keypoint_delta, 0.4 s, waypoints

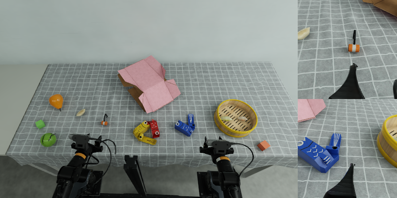R 289 814 320, 8 42 90, 100 -6 -6, 60. L -293 814 333, 13 51 85, 99 -3 -14, 59. Camera 939, -2 82 57, 100 2 0

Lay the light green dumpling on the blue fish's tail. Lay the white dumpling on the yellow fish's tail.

R514443540528578448506528481 L488420587457586435475545456
